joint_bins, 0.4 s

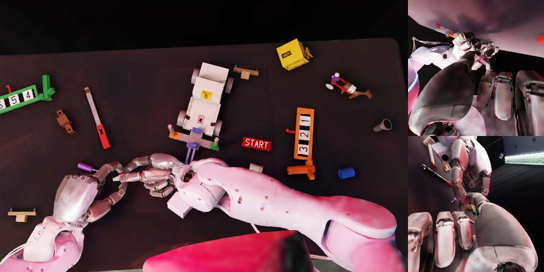R joints 45 -15 12 81 -25 -15 -19, 341 208 87, -17 98 3, -35 -9 93, 14, tips -48 -78 196, -45 -98 196, -28 -75 101, -8 -76 93, 11 -84 84. L joints 8 -70 38 101 -98 -47 16, 340 211 87, 36 -70 -62, 92 15 36, 23, tips -47 79 194, -45 110 193, -28 79 97, -7 80 91, 12 87 82. Camera 240 24 946, 20 -2 -98, -11 -99 0

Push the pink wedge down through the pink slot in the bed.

128 128 128 128 128 128 128 0 128 128 128 128 128 128 128 128 128 128 128 128 128 128 128 125 119 130 134 135 126 131 69 128 128 128 128 128 128 128 128 128 128 128 128 128 128 128
